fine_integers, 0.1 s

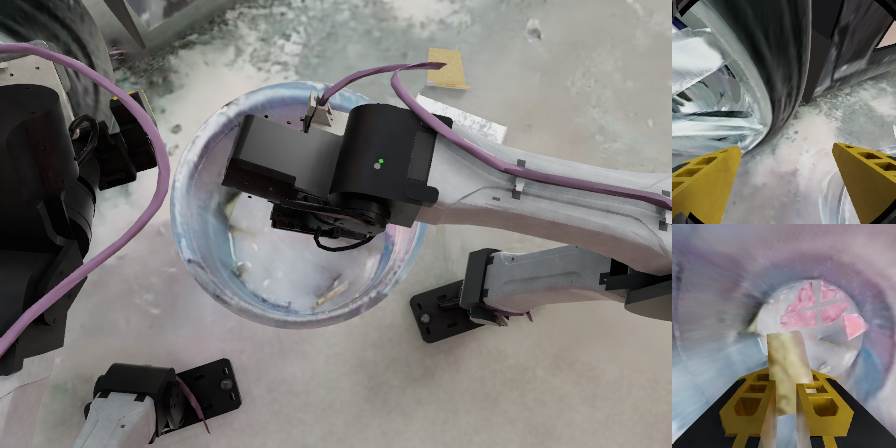R 150 -21 192, 26 19 -95, -39 -88 -28, 10. L 273 168 296, 82 -2 -57, -2 -100 1, 94. Camera -34 6 796, 25 -9 -96, -31 -95 1
15014,-2058,19155,-28087,6333,-3170,1005,27262,16792,29571,27669,-157,14547,9440

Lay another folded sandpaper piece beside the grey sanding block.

15730,-5907,25709,-26699,7945,-4261,0,27262,16799,29580,27670,-154,14552,9440
